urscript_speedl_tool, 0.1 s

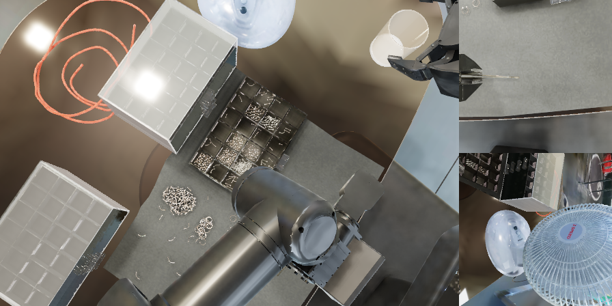R 252 742 314, -74 56 37, 42 -4 91, 105. L 124 892 -20, 0 100 0, 76 0 -64, 4. Camera 976, 0 99 16, 100 0 0

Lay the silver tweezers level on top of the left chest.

speedl(in_tool([0.000, 0.000, 0.000, 0.00, 0.00, 0.00]), a=5) # right
rq_move(0) # right
speedl(in_tool([-0.072, -0.090, -0.076, -0.02, -0.01, -0.16]), a=5) # left
rq_move(255) # left
